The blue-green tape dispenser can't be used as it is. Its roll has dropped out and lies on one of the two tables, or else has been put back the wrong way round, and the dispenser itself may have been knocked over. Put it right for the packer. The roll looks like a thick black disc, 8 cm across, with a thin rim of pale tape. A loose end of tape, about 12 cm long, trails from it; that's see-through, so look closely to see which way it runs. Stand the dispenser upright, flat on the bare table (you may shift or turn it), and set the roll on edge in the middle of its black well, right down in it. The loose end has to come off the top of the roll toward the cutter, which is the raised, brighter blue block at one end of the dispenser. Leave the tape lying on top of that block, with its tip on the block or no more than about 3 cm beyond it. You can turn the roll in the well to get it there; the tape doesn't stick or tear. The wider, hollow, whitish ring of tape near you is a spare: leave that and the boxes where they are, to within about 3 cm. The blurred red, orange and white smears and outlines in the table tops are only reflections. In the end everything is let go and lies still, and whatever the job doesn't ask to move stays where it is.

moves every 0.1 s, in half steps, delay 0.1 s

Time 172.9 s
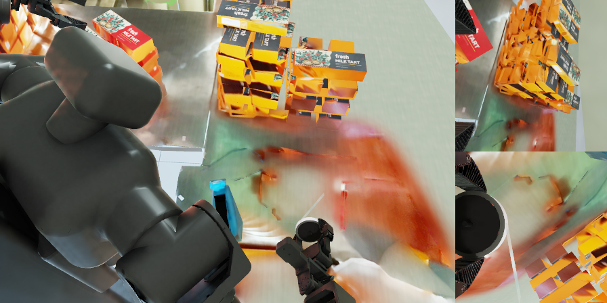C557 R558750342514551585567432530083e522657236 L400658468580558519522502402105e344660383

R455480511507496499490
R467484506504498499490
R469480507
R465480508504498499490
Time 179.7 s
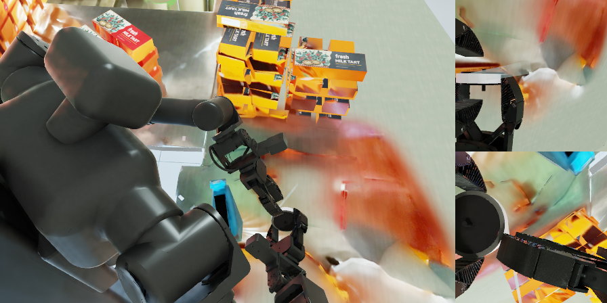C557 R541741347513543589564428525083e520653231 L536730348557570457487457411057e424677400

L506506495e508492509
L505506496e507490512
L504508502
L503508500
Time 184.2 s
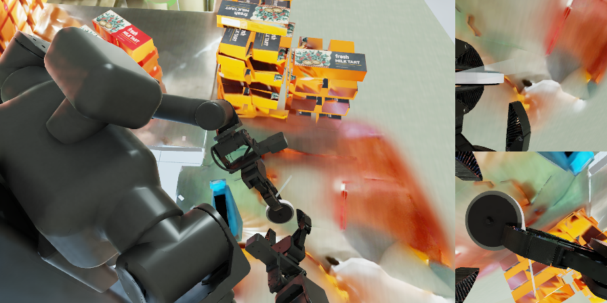C557 R541741347513543589564428525106e520653231 L535735352556573461498454411020e425674404

L471504508493484516490e484502505
L473504509494482515490
L473502504491480515490
L472502500491482515490
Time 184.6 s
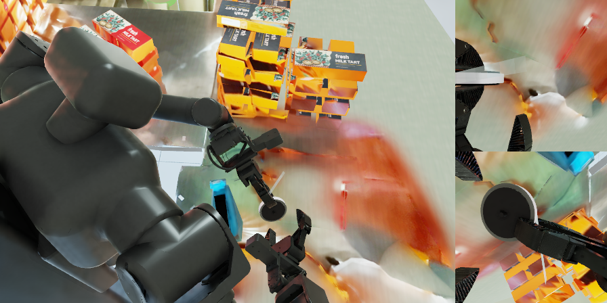C557 R540741347513543589564428525106e520653231 L530735355552577464515450414020e422675404

L471502503493482516490
L471502503493480516490
L471504503491480515490
L470504501491480515490
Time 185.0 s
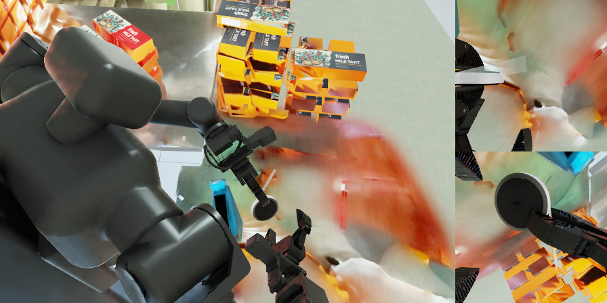C557 R540741347513543589564428525106e520653231 L524736356548582467533449420020e417678401

L470504501491480518490e479506496
L470502498490482516490e480504498
L471504503493482516490
L470504501493482516490
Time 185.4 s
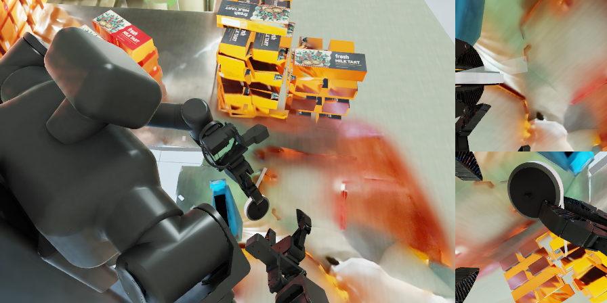C557 R540741347513543589564428525106e520653231 L518737357542585469550450429020e413680400

L472502500491482515490
L470502501493480516490
L468504502491478518490
L473502499491482515490
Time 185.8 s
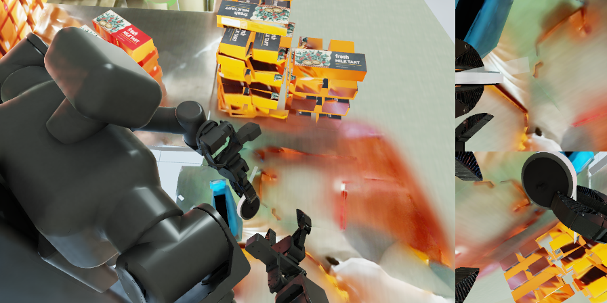C557 R540741347513543589564428525106e520653231 L513738358536588470565453440020e409682397

L473506501491480518490
L473506501491476520490e486502499
L482504497493484513490e492498506
L479506499494484515490
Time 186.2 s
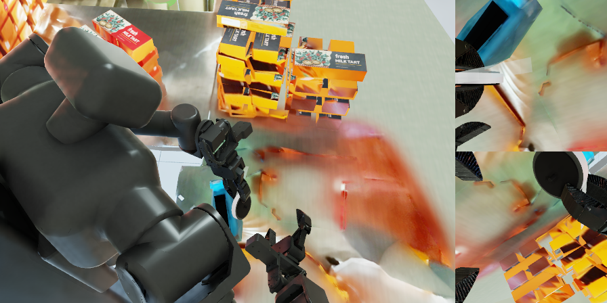C557 R540741347513543589564428525106e520653231 L507739359529591470579459455020e406683395

L474508503491476520490
L483504495490484513490
L486504496492486512490e497494513
L480506501493480516490e498492517
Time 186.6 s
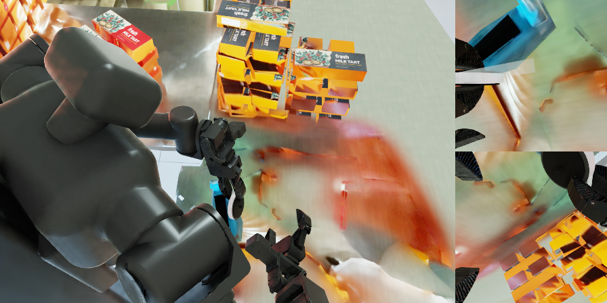C557 R540741347513543589564428525106e520653231 L503740360523592468589467468020e405684394

L480506504494484515490
L483504498493486513490
L484506500494484515490
L485506497493484513490e500492516
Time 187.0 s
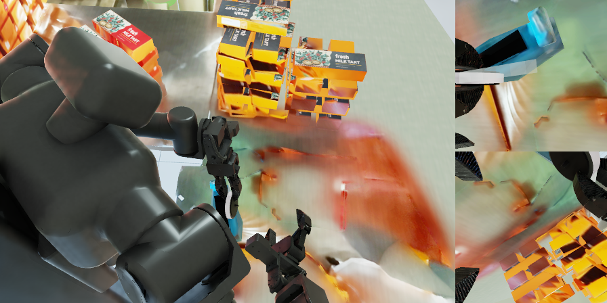C557 R540741347513543589564428525106e520653231 L500742362517593467595476481020e404683396

L486504496493488511490e500488526
L487504503498490510490
L489502499496490508490
L489502496496490508490e501492517
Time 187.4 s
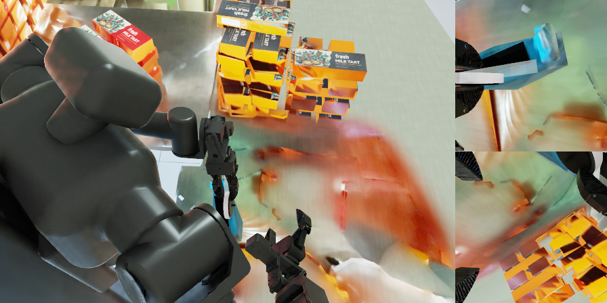C557 R540741347513543589564428525106e520653231 L497743362513593465598483491020e404682398

L491502495495492509490e504486525
L490500500498494507490
L493502501497494505490
L493502498
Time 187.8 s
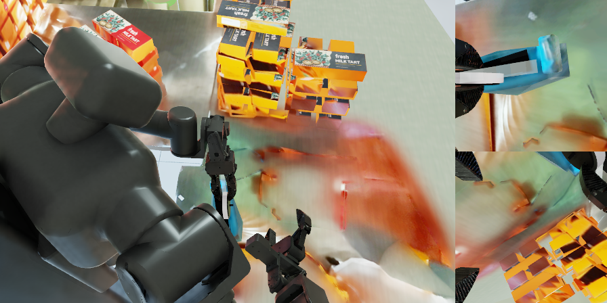C557 R540741347513543589564428525106e520653231 L496743362510592463599488498020e405680401

L493502498498496504490e506484526
L490504498498494507490e508482532
L493502503499496506490
L494500499498494504490
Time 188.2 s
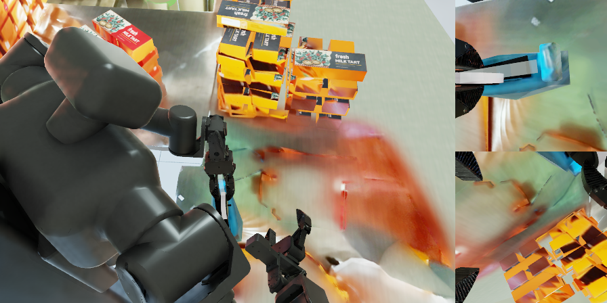C557 R540741347513543589564428525106e520653231 L494744363508592462600492502020e405678404

L492502499497494505490
L490502498497494505490e506486521
L490502498498494507490e509482527
L494500502
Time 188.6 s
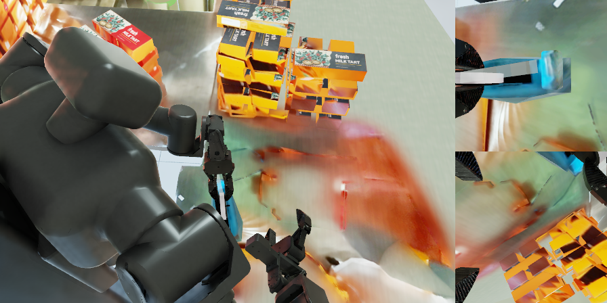C557 R540741347513543589564428525106e520653231 L493745363507591460600496508020e406677406

L496500498498498504490
L493502498497494505490
L494502499497494505490e505486516
L495502497e507486518
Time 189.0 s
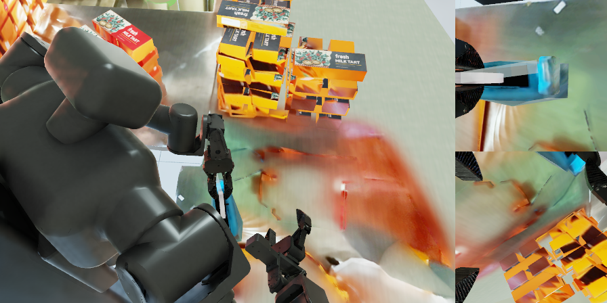C557 R540741347513543589564428525106e520653231 L492745363505591459599499511020e407676408

hold
L499498496
L499498496
L499498496
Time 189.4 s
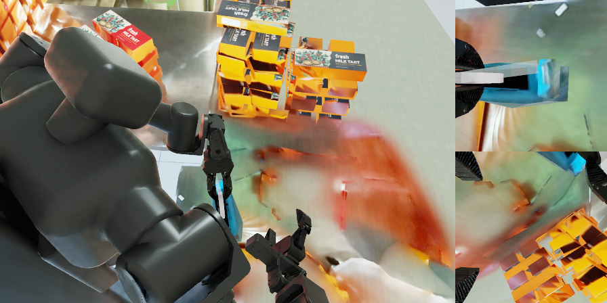C557 R540741347513543589564428525106e520653231 L492745363504591459599500512020e407674410

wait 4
L500506500
L503512500497500500490
L503520500494498499490
L503526503e503494507
L500526503496500501490e505494509
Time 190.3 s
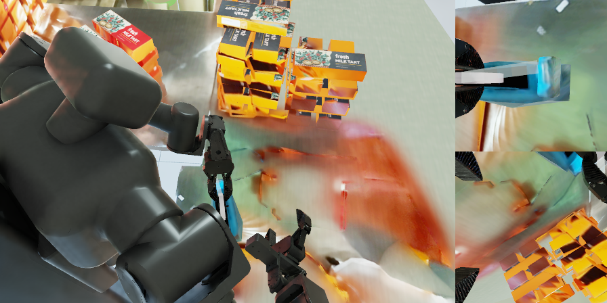C557 R540741347513543589564428525106e520653231 L492747362505590456599500512020e407674409

L501522507
L501522507499498498490
L501518502
L497520500498500501490
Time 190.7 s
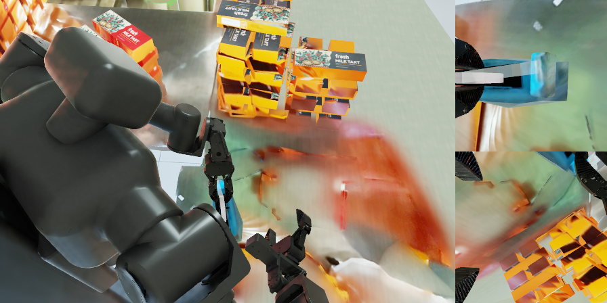C557 R540741347513543589564428525106e520653231 L493751363506589455599499512020e408674410

L498518501
L500512500
L500510500497500500490
L500512497
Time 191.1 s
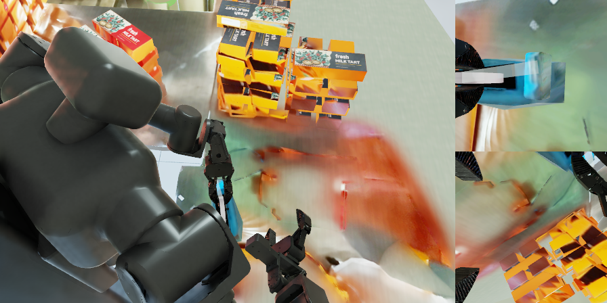C557 R540741347513543589564428525106e520653231 L492754363505589454599500511020e408674409

L500512500
L499510498
L499510498
L499512498
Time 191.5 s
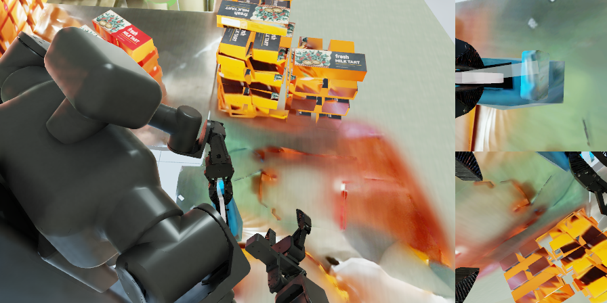C557 R540741347513543589564428525106e520653231 L492756363506588454599500511020e408674409

L499510498
L499510498
L499510498
L499510498
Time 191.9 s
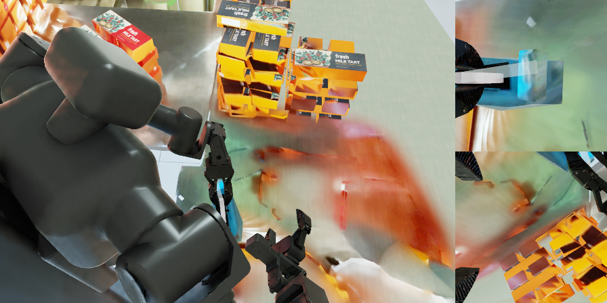C557 R540741347513543589564428525106e520653231 L492757363506588453599500511020e409675409

L499510498
L499510498e497510487
L499510498e497510487
L499506498
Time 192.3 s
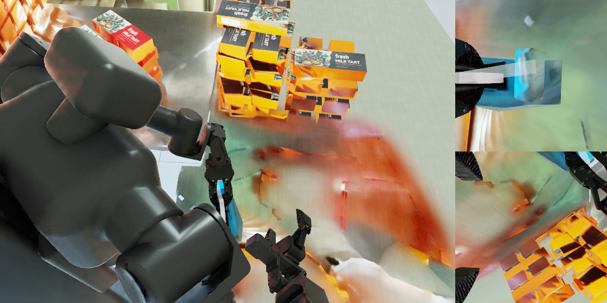C557 R540741347513543589564428525106e520653231 L492759363505588454599500511020e409676408

L500506500
L501508502
L500506500
hold
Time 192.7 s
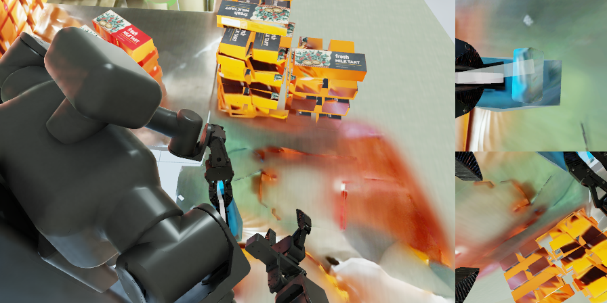C557 R540741347513543589564428525106e520653231 L492760363505588453599500511020e409676407

hold
hold
L500502500498498501525
L500502500498498501525
L500502500500500500521
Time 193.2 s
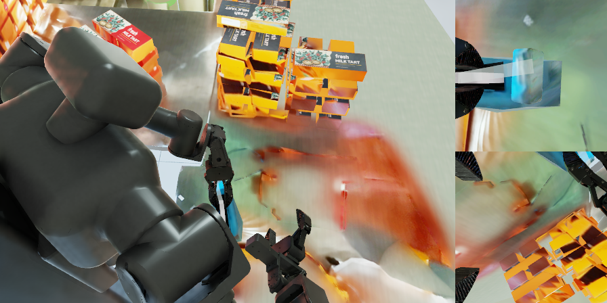C557 R540741347513543589564428525106e520653231 L492760363505588453599500512028e409676407

L500500500500500500509
hold
hold
hold
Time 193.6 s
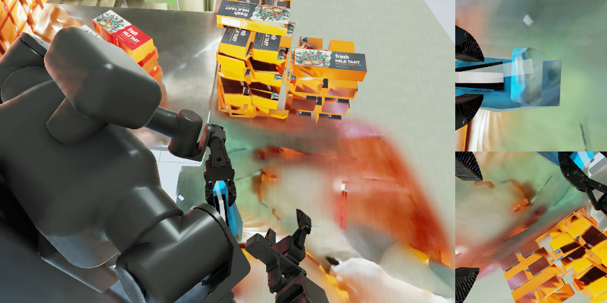C557 R540741347513543589564428525106e520653231 L492760363505588453599500512043e409676407

hold
L500496503
L499490506
L499480511
L499474514
L501472514
L502470512
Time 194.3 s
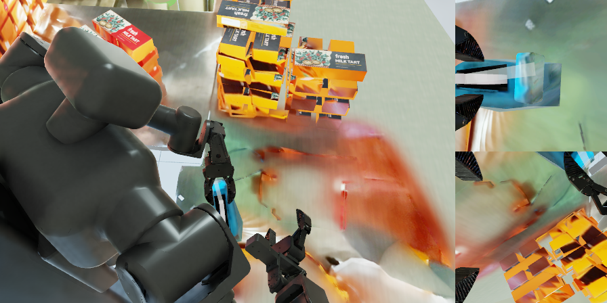C557 R540741347513543589564428525106e520653231 L492756364505588453599501512044e408675408

L503470513
L503470513
L500468513
L502468512
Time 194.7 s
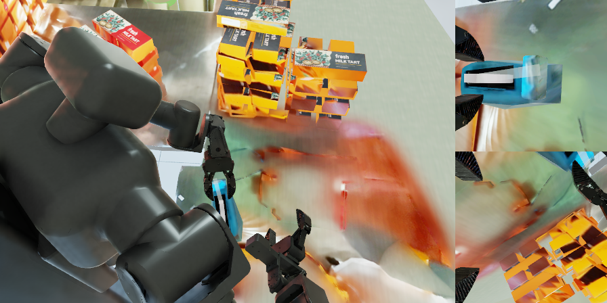C557 R540741347513543589564428525106e520653231 L492751366505588453599501512044e406674410

L503470510
L502470509
L500468510
L500468510
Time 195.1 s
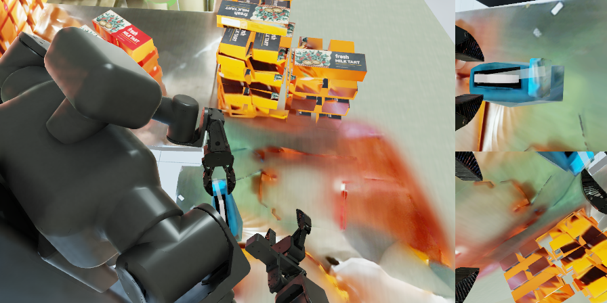C557 R540741347513543589564428525106e520653231 L491745367505588453599501512044e406673412

L503478507
L502480506
L501476507
L502482506e501488514
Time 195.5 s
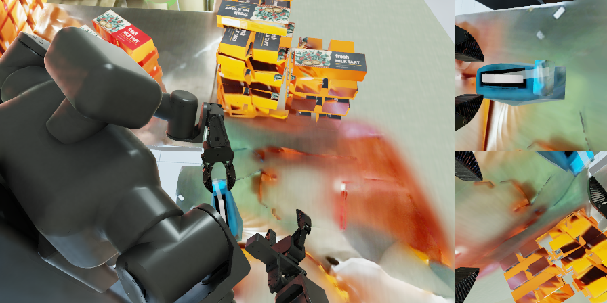C557 R540741347513543589564428525106e520653231 L491740368505588453599501512044e405672413

L501494504e502490512
L500500503
L500498503
hold
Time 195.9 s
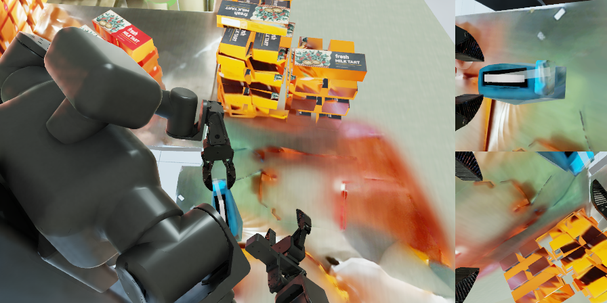C557 R540741347513543589564428525106e520653231 L491739369505588453599501512044e405670414

hold
hold
hold
hold
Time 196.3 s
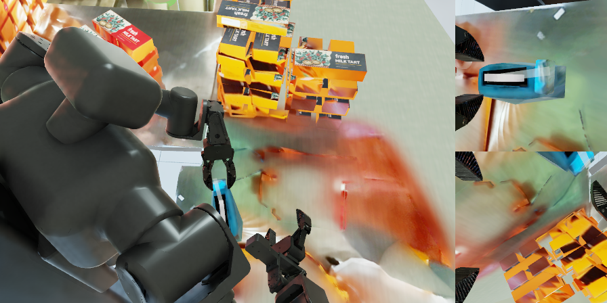C557 R540741347513543589564428525106e520653231 L492739369505588453599500512044e405670415

hold
hold
hold
hold
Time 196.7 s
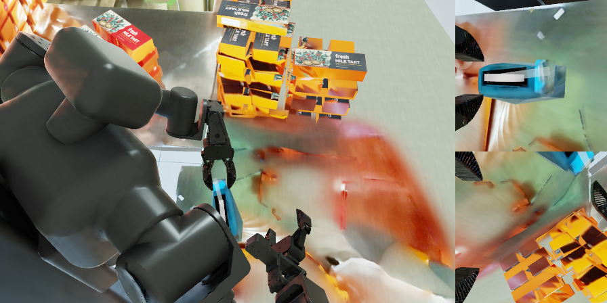C557 R540741347513543589564428525106e520653231 L492739369505588453599500512044e405670415

hold
hold
hold
hold
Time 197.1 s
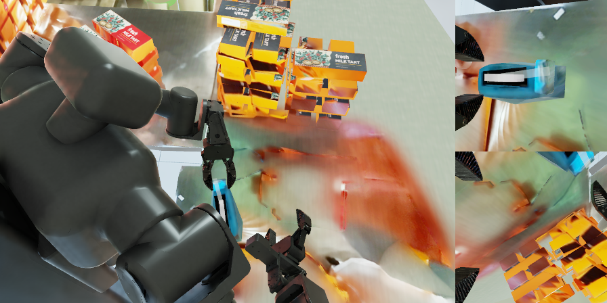C557 R540741347513543589564428525106e520653231 L492739369505588453599500512044e405670415

done
